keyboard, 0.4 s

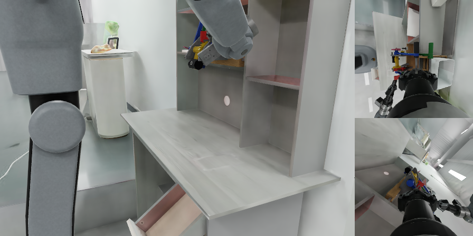R 126 6 983, -5 1 100, -59 -80 -2, 0. L 159 -161 1116, 36 93 11, 85 -37 37, 10. Camera 410, 0 28 96, 100 0 0

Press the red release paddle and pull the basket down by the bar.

R> r8 L> x10
